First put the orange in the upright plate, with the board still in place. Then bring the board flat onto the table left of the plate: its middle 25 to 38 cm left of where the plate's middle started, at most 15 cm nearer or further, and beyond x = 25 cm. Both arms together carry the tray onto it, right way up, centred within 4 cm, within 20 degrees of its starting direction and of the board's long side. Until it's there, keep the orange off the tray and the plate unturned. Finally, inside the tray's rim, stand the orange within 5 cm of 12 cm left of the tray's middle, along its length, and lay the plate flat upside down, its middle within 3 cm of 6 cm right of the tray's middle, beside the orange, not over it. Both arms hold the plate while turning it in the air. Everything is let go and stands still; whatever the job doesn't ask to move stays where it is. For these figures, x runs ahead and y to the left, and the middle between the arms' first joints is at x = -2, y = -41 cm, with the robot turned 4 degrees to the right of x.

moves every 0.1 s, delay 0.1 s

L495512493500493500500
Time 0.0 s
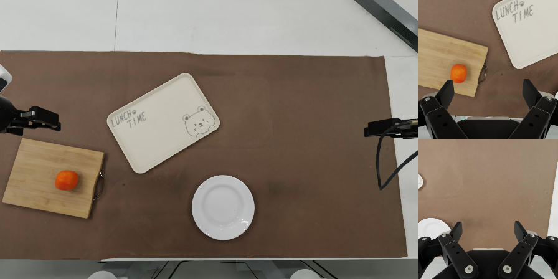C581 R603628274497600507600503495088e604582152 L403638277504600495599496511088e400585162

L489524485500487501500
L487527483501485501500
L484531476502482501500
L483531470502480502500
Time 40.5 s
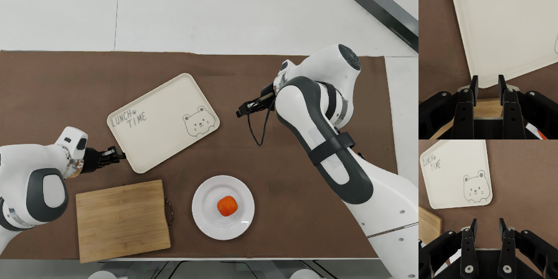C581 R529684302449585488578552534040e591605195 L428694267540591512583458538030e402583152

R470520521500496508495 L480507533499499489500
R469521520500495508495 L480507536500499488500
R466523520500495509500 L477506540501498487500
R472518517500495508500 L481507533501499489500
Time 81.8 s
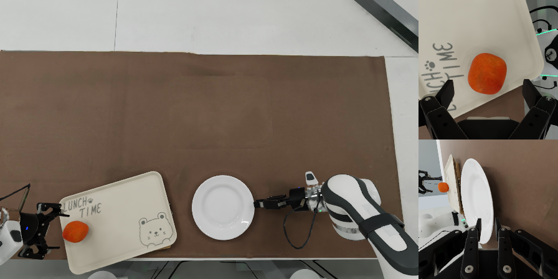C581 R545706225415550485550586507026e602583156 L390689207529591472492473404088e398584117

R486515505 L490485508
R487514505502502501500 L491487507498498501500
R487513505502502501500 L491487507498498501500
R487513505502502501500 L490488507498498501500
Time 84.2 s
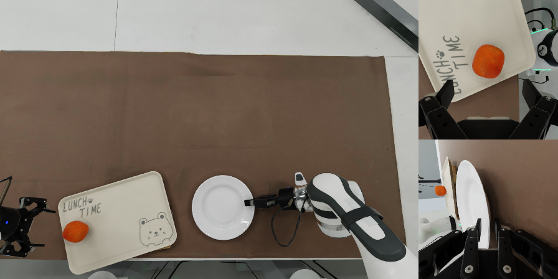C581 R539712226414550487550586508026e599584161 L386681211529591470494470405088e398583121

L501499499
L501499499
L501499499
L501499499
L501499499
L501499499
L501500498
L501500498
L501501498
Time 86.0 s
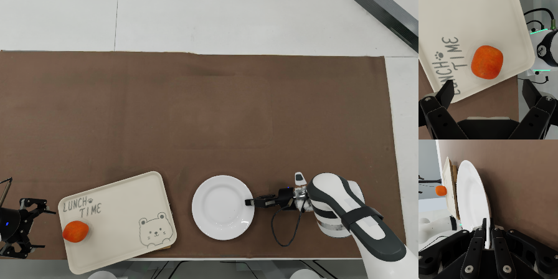C581 R539712226414550487549587507005e599584161 L387681210529591470494470405088e398583120

R500500499500500500495
R500500499500500500495
R500500499500500500495
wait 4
R500486499 L509490507497494498500
R500471499 L518481513493487496500
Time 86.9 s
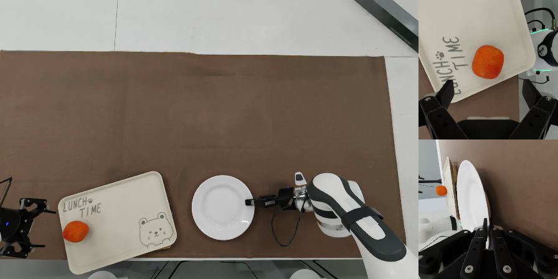C581 R539711226414550487549587507005e600584159 L387681210529591470495470405088e398583120

R499457501 L527472520489482493495
R498445503 L534466525487479491495
R493440507 L533467528486480490492
R488438509501500502495 L531470530486481490500
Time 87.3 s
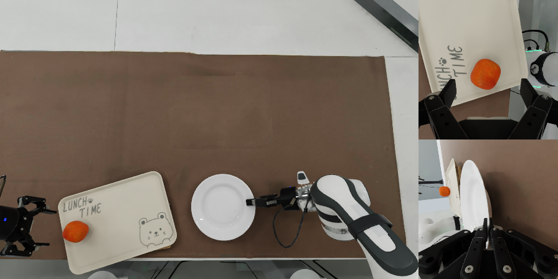C581 R538702227414550487550586506005e601583153 L394673213538587470512463408083e397583122

R487447509 L526477528488485491500
R484451512501500501495 L524478527488486491500
R481454515501500501495 L525478526488486490500
R480455517 L525477525489486490500
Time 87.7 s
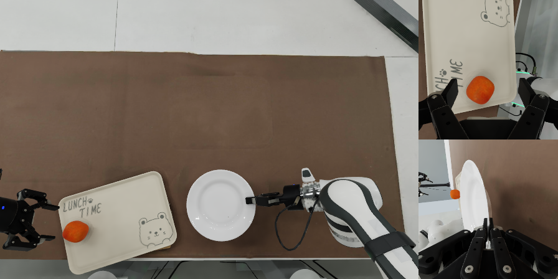C581 R534688230413549489549587505005e603581145 L400667218547582468524453415080e397582127

R478452518501500502495 L525476526489485490494
R478451519 L525475526489485491494
R479451519500500502495 L525476526489486491494
R478450519500501502495 L525475527489486490500
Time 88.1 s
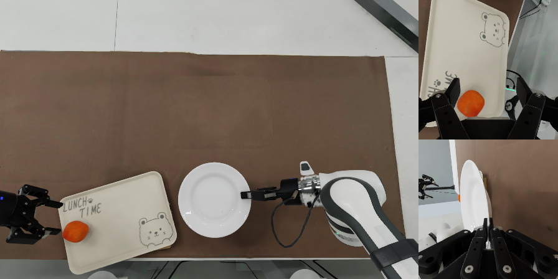C581 R528677236413548490548588504005e603581143 L407661222556577470534445424074e397582131

R478449519 L525475527489485490500
R478450519501501502495 L524476527489486490500
R478449519 L524476527489486491494
R478449519 L525475527489486490494
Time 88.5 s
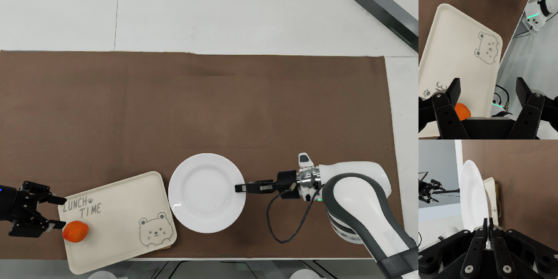C581 R522666242412547491547588503005e603581143 L413655227565571473542436435074e396582132

R479450519501501502495 L524475527490486490494
R478450519 L524475527490486490500
R478451520501501502495 L523475527490486491500
R478452520 L523475527490486491500
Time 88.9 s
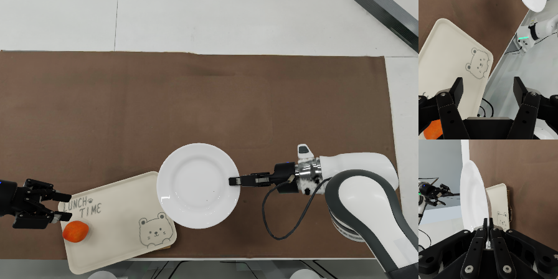C581 R517653247411545493545589503005e603581143 L419648231573565477547429448068e397582133

R478453521500500502495 L523475528490486491495
R477453523500500502495 L523475528490485491495
R477456524 L522476529491485491495
R482470520 L525472531490483490500
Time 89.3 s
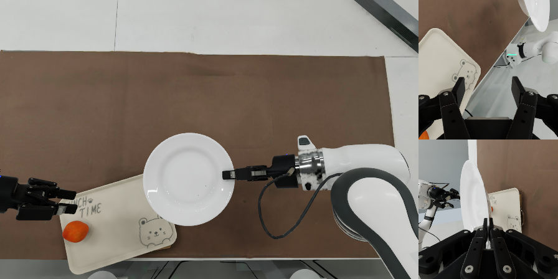C581 R511640251410543494543590502005e602581143 L426642235579559482550422463063e397582133

R488483516 L528469532489480490500
R492493512 L530465533489479490494
R495497509 L532463532489478490494
R496496508 L533465529489479490492
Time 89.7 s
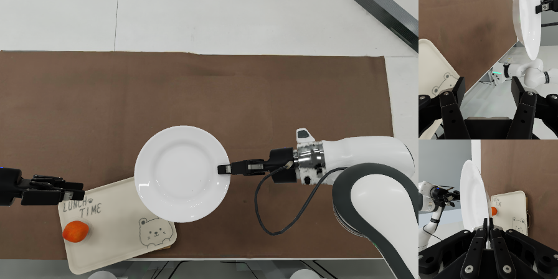C581 R509637253410543494543590502005e601581145 L434635243585552492550415483058e398582132

R496494507 L532470525490481490500
R496494507 L526478519493485491500
R497496505 L524488514495489493500
R498499503 L522495510497493494500
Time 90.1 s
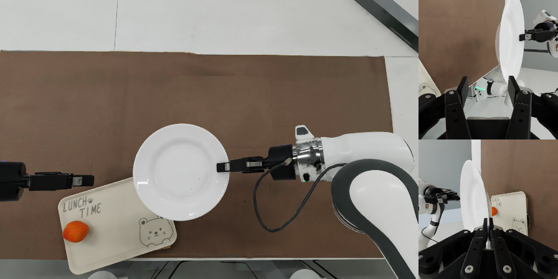C581 R508635255410543494543590503005e601582146 L441628248588548502548412498055e399582130

L522498509498495494500
L520498508499496494500
L517498508500497495500
L515497508500497495500
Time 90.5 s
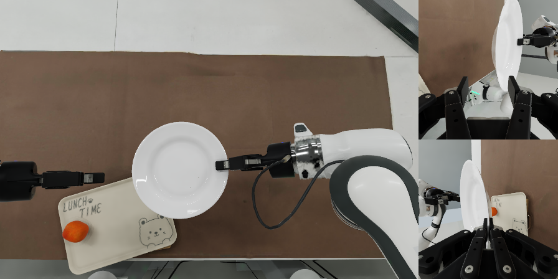C581 R508636255410544493543590503005e600582147 L446630249588547503547412501055e400582129

L514496507500497495500
L515495507500497495500
L515495507499497495500
L512494507500497495500
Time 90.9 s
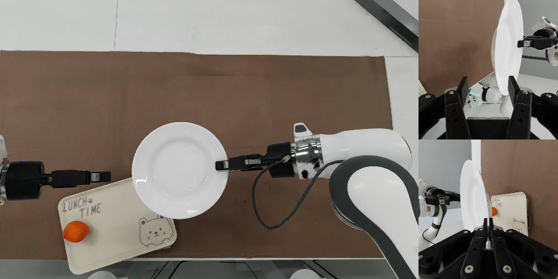C581 R508636255410544493543590503005e600582147 L449630250588547504547412502055e400582129

L509494506500497495500
L507494506500497495500
L506493506500498495500
L506493506500498495500
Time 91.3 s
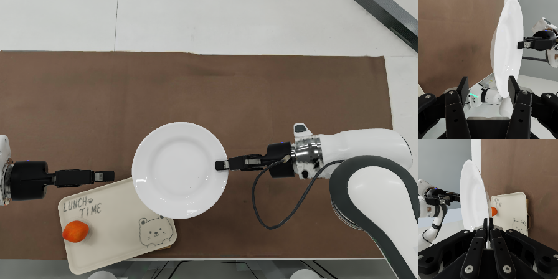C581 R508636255410544493543590503005e600582147 L450631250588547504547412502055e400582128

L506493506500498495500
L504495505500498496500
L502498504
L500499503
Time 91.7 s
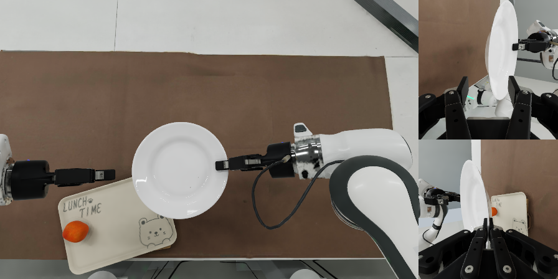C581 R508636255410544493543590503005e600582147 L451629251590543506543410503055e400582128

hold
hold
hold
hold
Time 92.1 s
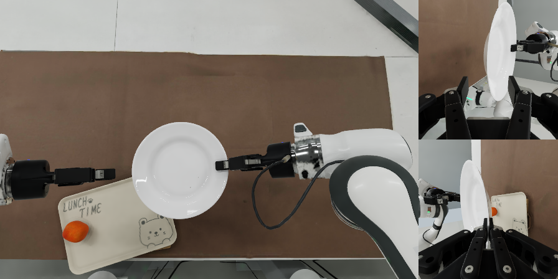C581 R508636255410544493543590503005e600582147 L451629251590543506543410503055e400582128

hold
hold
hold
hold
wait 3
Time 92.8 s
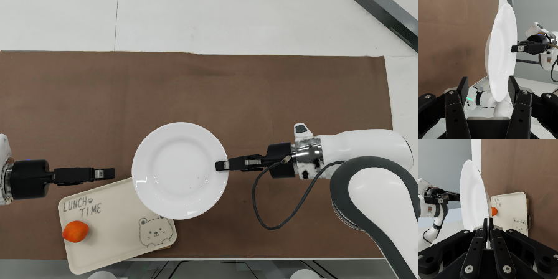C581 R508636255410543493543590503005e600582147 L451629251590543507543410503055e401582128

hold
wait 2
L510504501500501500492
L519509502500501500492
L525512503500501500486
